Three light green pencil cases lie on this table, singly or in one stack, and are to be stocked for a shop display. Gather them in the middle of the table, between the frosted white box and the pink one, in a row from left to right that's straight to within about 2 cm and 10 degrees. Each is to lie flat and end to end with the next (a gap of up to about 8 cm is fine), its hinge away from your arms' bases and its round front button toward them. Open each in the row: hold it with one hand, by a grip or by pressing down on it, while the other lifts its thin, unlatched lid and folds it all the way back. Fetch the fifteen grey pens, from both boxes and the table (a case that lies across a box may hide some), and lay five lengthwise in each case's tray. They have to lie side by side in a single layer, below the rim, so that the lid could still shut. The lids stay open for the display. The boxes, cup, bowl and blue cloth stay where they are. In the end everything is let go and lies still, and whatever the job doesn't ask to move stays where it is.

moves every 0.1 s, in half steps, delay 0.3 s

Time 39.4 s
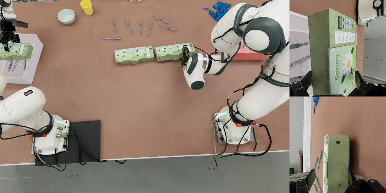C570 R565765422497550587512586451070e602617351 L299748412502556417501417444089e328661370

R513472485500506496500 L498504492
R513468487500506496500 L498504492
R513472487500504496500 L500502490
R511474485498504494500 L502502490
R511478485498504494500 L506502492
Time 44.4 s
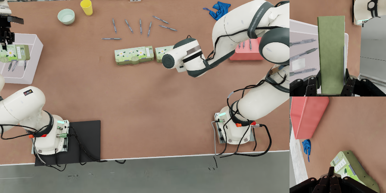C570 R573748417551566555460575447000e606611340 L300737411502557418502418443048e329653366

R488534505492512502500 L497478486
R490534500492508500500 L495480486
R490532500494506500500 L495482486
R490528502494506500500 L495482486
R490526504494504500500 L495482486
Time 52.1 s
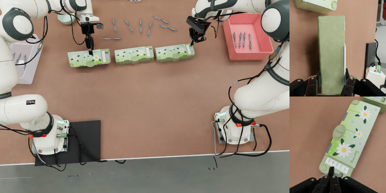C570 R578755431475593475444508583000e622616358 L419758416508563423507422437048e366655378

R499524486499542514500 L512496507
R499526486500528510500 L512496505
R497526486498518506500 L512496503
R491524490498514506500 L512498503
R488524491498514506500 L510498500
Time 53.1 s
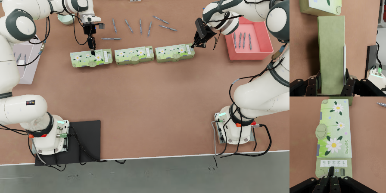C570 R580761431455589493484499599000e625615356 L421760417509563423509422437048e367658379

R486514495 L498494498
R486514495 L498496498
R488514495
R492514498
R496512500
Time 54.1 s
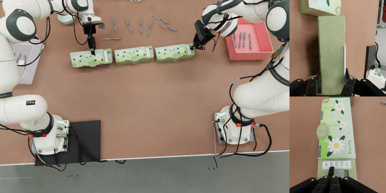C570 R579764429454589492485501599000e625616358 L421759417509563423509422438048e367658379

R498498504
hold
hold
hold
hold
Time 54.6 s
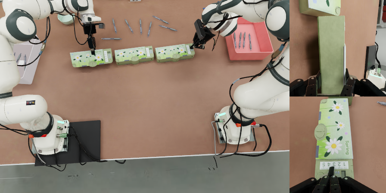C570 R579763431454589493485500599000e625616358 L421759417509563423509422438048e367658379

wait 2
L500504496
L500506494502502500490
L500510494
L500514494
L498516494
L498518496
L498520496502502502524
L498522498504502502523
L498528500504502502523
L498534500504502502516
L498544500
L498552502
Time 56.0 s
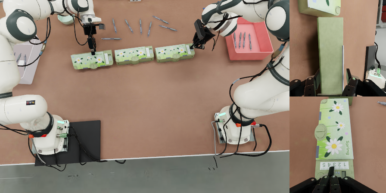C570 R578764431454588493485500599000e625616358 L422760416509562422509421439062e367659380

L496556506506502502500
L493556512506502502500
L491546526506502502500
L490536538508504502500
L487528555508504504500
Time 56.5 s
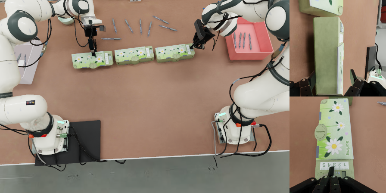C570 R578764431454588492485500599000e625616358 L422764415510561421509420440071e367661380

L485524565508506504500
L485514565506508504500
L487508561506510504500
L488482547506510504500
L488456535508510502500
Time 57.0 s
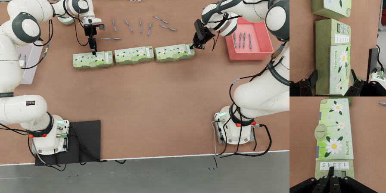C570 R578764431454588492485500599000e625616358 L422765421512561422510421440071e368665382

L507444524514510505500
L527438515520508505500
L554452505528508507500
L574472496536506510500
L581492488539504512500
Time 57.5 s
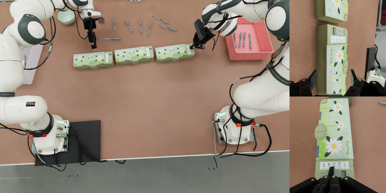C570 R579764431454588493485500599000e625616358 L422758427512562422509421439071e371668382

L581506480541504512517
L577512478543504514517
L569516481543504514516
L565516485545504514500
L565516489547504514500
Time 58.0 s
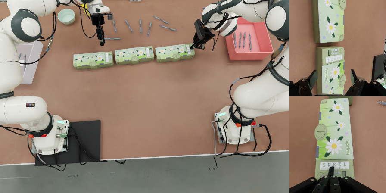C570 R579764431454588492485500599000e625616358 L439751428510575435510434425080e375655378

L560516493545504512500
L564514493545506512500
L566514495547506512500
L564512497547504512500
L568510497547504512500
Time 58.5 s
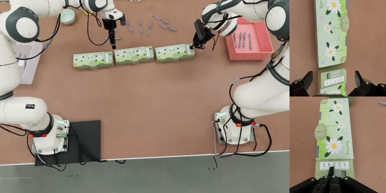C570 R579764431454588492485500599000e625616358 L458752425507589456514455412088e381644371

L570508499547504512500
L566506503548504510500
L568506507548504510500
L570506507550504510500
L568504509548504508500
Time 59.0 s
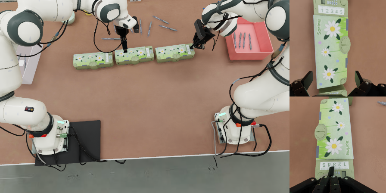C570 R579764431454588492485500599000e625616358 L475753422503597477516477404088e390639365

L574502508548506508500
L576500508548506508500
L576496510548506506500
L582494512548506506500
L589492516548506506500
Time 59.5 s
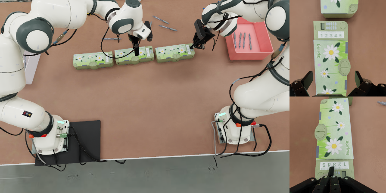C570 R579764431454588492485500599000e625616358 L491755420498600501516502401088e401638360

L589490518546504504500
L599492519546506504500
L605498519546506504500
L603504519544506504500
L605510517544506504500
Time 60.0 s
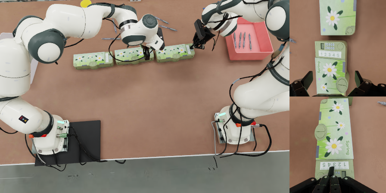C570 R579764431454588492485500599000e625616358 L505754418493596526516527405088e413640353

L607510517546506506500
L605508519544506506500
L597518519540506506500
L587526520534506504500
L575530522528506503500
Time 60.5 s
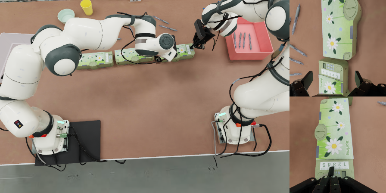C570 R579764431454588492485500599000e625616358 L520755417491589546515547413088e424646347

L563528523524506503500
L555520525522506503500
L545510524518506501500
L535504526516506501500
L527502527514508501500
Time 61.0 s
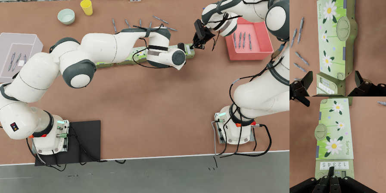C570 R579764431454588492485500599000e625616358 L532761416489581558514559420088e434659342

L521502529512508501500
L519504529512508503500
L519506527512508503500
L519508525510508502500
L519504521510510502500
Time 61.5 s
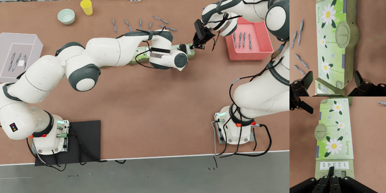C570 R579764431454588492485500599000e625616358 L534763419488580559515560422088e437665341

L519500519510510502500
L519494515510510502500
L519492515510510502500
L519492515510510502500
L519492513510510502500
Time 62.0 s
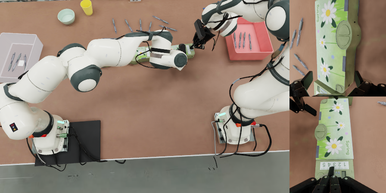C570 R579764431454588492485500599000e625616358 L534765420488580559516561422088e437667342

L518494509508510502500
L516498505506508502500
L512500503504506500500
L508500502
hold
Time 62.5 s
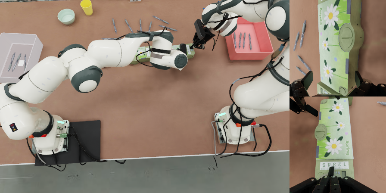C570 R579764431454588493485500599000e625616358 L535764422489577563513564424088e438668341

hold
hold
hold
hold
hold
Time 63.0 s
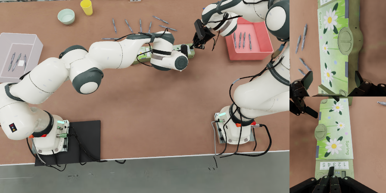C570 R579764431454588493485500599000e625616358 L536764422490576564511565425088e438669341

R498506500 L496496508
R494514504 L495492516
R494518502 L497490518
R496524502 L497488514
R498530500 L500492506
R502538496 L500494500
R504544494498500498500 L502496496
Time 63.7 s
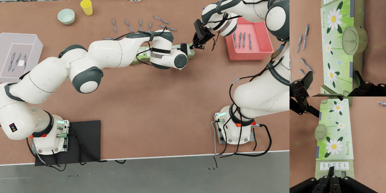C570 R578764431454588492485500599000e625616358 L536763424490576564511565425088e438669341

R506550492 L500496496
R504544496 L500494498
R504538498 L500492502
R500500500500500500500 L500500500500500500500
L500500500
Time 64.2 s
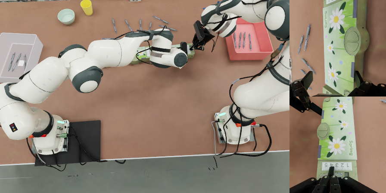C570 R578766429454588491485502599000e625617359 L536763425490576564511565425088e438669342

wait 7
R502502500 L498502496
R502504500 L498502494498498500500
R502508500 L498500496
R502510500 L498496498
R502512500 L498492500
R502516500 L498490502
R502518500 L496486504
R502520500 L496484504
R502522500 L494480504
R502524500 L494476504
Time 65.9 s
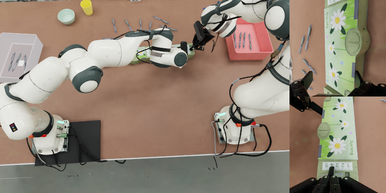C570 R578766429454588491485502599000e625617359 L536762426491576565511565425088e438669342

R502528500 L492470508
R502530500 L492466510
R502532500 L489456519
R502534500 L487448529496496502500
R502534500 L480438541494496496500
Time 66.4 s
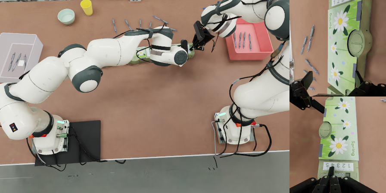C570 R578766429454588491485502599000e625617359 L536759428491575565511566425088e437669342

R502534500 L477434551494496492500
R502534500 L473442563495496484500
R502534500 L474452571497498478500
R502532500 L470478573497498474500
R502532500 L466498572497498474500
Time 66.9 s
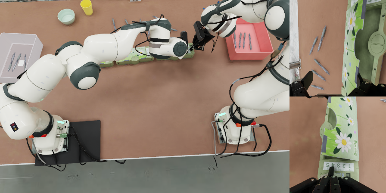C570 R578766429454588491485502599000e625617359 L535748438493574566514567427088e435666346

R502532500 L467520570497498476500
R502532500 L467534568499496478500
R500520506 L455516526499496486500
R497508512502500500500 L443496485500496494500
R495506512 L450484463
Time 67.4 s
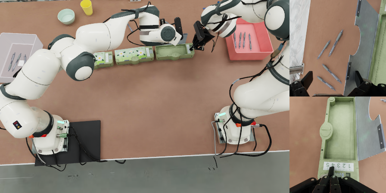C570 R578766429454588491485502599000e625617359 L531747455506575566523563426088e429663352

R495494514 L433478443500496504500
R495480514504500502500 L417478432500496508500
R495468514 L401488427500496510500
R495468512 L411492438500496508500
R482460505 L407496435498496506500
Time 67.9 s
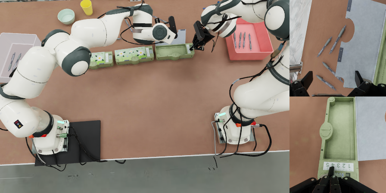C570 R578766430454588491485502599000e625617359 L526748454507575566524563426088e425659354

R466454500 L403500433500496506500
R452450498 L395502427500496508500
R456458496 L411500438500496506500
R442466495 L409496435500496506500
R432474493 L407494433500496506500
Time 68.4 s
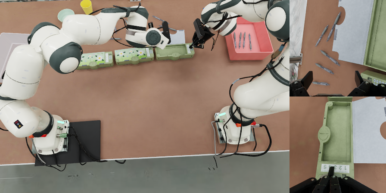C570 R576762431454588493485500599000e624616357 L514748446503576565521563426088e421646350

R420478492 L399496429500496506500
R434482497 L415496438
R430486501 L411494436500496506500
R428490504 L407494435500498506500
R418492504 L399496429500498506500
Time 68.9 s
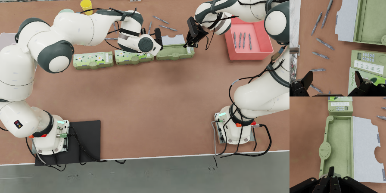C570 R565757429453588492484501599000e621614355 L501751437499576565517564425088e416636346

R432496507 L413494440
R428500506 L411496438500496504500
R424506508 L407498435500496506500
R413508510 L401502429502496506500
R427510512 L415498440502496504500
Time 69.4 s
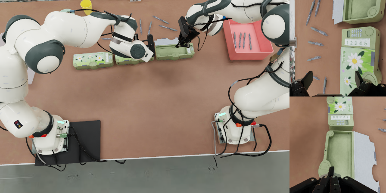C570 R553755427454588492484501599000e618615354 L489752428496577564514564424088e412629341

R421512512 L426504448
R415512512 L436510457502496502500
R407510511 L442518461
R397510509 L446522463
R391512509 L450522465502496500500
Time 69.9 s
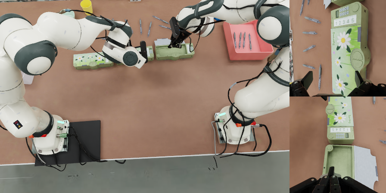C570 R539754426454588492484500599000e613616356 L478756420492577563511564424088e408625338

R395512509 L454520468
R405524509 L463516480
R421532512 L471512489
R435538515 L476510497
R447538515 L480510499
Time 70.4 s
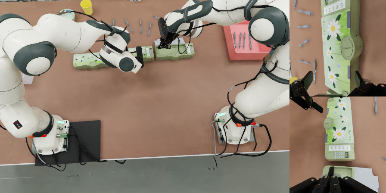C570 R523754425454589492484500599000e609619359 L472761416491577563509564424088e408624338

R457534518 L482510497
R463528518 L486510495
R473526517 L488510495
R481526517 L488510497
R487528515 L490508500
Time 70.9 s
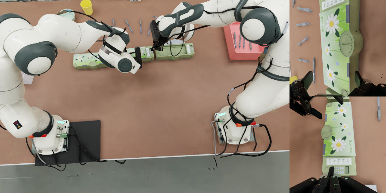C570 R514758424454588492484501599000e604624363 L470762417490576564509564424088e408625338

R489530515 L490508502
R489530515 L492508502
R489524515 L492506500
R489518515 L494506500
R489514513 L494504500
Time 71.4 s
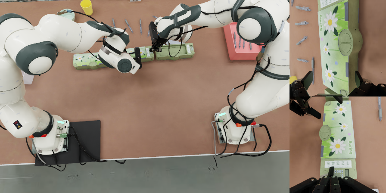C570 R512761424454588492485501599000e603626365 L470763417490577564509564424088e408625338

R489512513 L494504500
R489510511 L494502500
R492508508 L494502500
R494504504 L494502498
R498502500 L496500496
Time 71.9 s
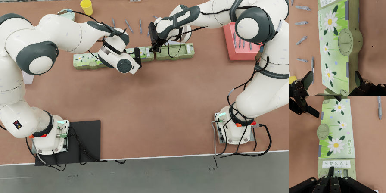C570 R512763425454588493485500599000e602627366 L469764417490577564510564424088e409625338

L498500494
R502496498 L498500494
R502496498 L496498496
R502496498 L494498498
R502496498 L494498498
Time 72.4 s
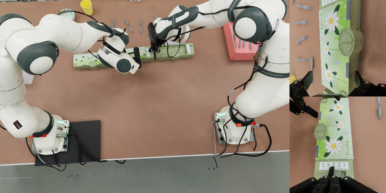C570 R511764426453588493485500599000e602629368 L469764417491576564512564424088e409625339

R502496498 L496498498
R502496498 L498498498
R502496498 L498496500
R502496498 L498496500
R502496498 L498496500
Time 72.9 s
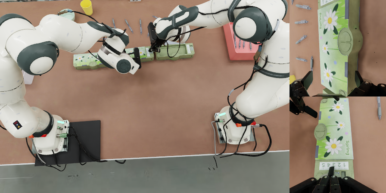C570 R511764426453588493485500599000e602629367 L469764417491577564511564424088e409625338

R502496498 L498496500
R502496498 L498496500
R502496498 L498496500
R502496498 L498496500
R504496498 L498496500
R504498498 L498496500
R504498498
R504500498
R504500496
R504500496
R504500496
R500506498498502498500 L497498512
R498510500 L497496524498500502500
R498514500 L497492526
R498520500 L499490524
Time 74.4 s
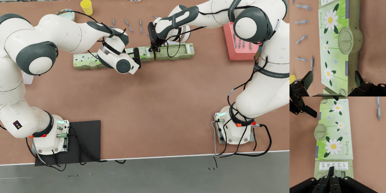C570 R511764426453588493485500599000e602628367 L469764417491576564512564424088e408625338

R502528496 L505492518
R504536496498500496500 L509494510
R504542496 L512498507
R504546498 L512500505
R502542502 L512498509
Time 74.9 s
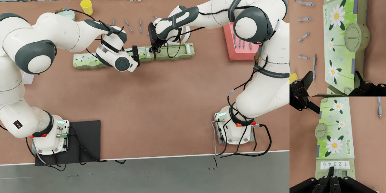C570 R511765425454588492486501599000e602628367 L467762420490576564512565425088e407624339

R502540502 L511494511
R502540502 L509492512
R502540502 L509490512
R502540502 L507488512
R502540502 L507488512
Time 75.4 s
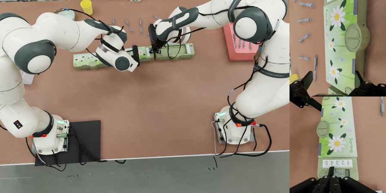C570 R512766425455589492486501599000e602629367 L467762420490576564511565425088e407624338

R500540500 L507484512
R500540500 L507484512
R500540500 L505478516
R500540500 L505476518
R500540500 L503466530
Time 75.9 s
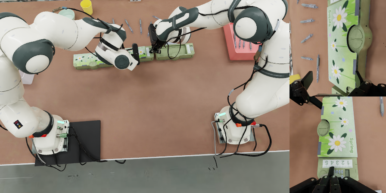C570 R512766425455589492486501599000e602629367 L467759421490576565511565425088e406623338

R500540500 L502458538
R500540500 L499450554494498494500
R500540500 L499444564491500488500
R500540500 L494454578489500479500
R500540500 L490462590487500475500
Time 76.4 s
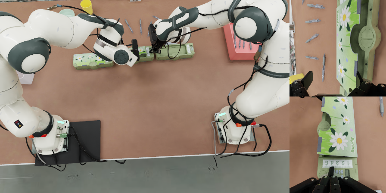C570 R512766425455589493486501599000e602629367 L466752426490576564511565425088e403621338

R500540500 L491480570489500479500
R500540500 L492500574489500479500
R500540500 L498514576489502477500
R500540500 L509520561491502482500
R500540500 L509538571491502484500
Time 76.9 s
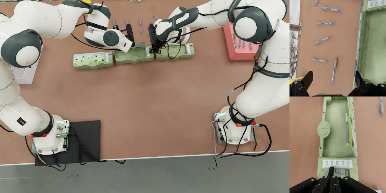C570 R512766425455589493486501599000e602629367 L463745439501580560519559422088e397620341

R500540500 L510554579491502484500
R496524506 L498534544493502490500
R490506509500500500500 L482508509496502496500
R487494511 L465496470500502504500
R487480511 L455488444502502508500
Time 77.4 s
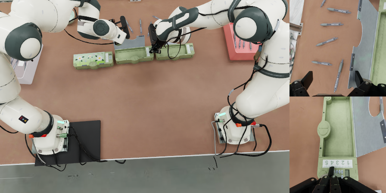C570 R512766425455589493486501599000e602629367 L460746448509582557524554419088e394622345

R485466513502500502500 L444486423504502510500
R471454511 L434488415504500510500
R456446504 L428490412506498510500
R444442497500500504500 L426492414505498512500
R450454496 L445494439506496510500
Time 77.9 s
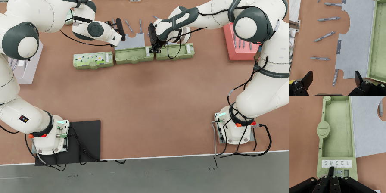C570 R512765426454589493486500599000e601628367 L452747442509582557520554418088e391619343

R438464493 L447494441506496510500
R426474492498500504500 L445494441507498510500
R410478492 L435496433507498510500
R424484496 L450494450506496508500
R418492498 L449490445506496508500
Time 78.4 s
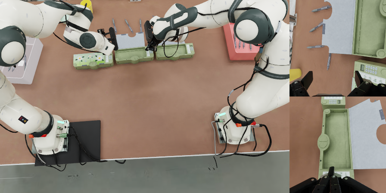C570 R505759425453588495487499599000e600627365 L443747430505581558517557419088e387614335

R414502504498500504500 L445488445507498510500
R404506505 L437490435509498510500
R420508508 L450490450508498508500
R416510508498502504500 L453500448508498508500
R410508508 L451510448510498508500
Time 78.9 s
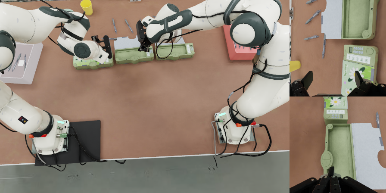C570 R491755421452587494488499599000e595628363 L432748418499580559512559420088e383610328

R400506505498502506500 L447520443509498510500
R388504502 L458532454508498508500
R382506502498500506500 L474538469508498504500
R386508504 L487538483508498502500
R386510502498500504500 L494540494506498502500
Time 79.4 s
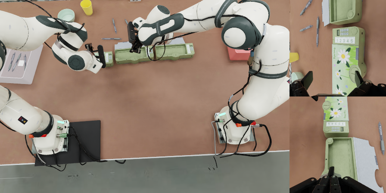C570 R479755419450586494489500599000e590633364 L423752409495579561509561421088e380608323

R386512502498500504500 L498546496
R390512503500502504500 L500550498
R400524503 L504544506
R414532506500500504500 L507536514
R428536506 L511528523
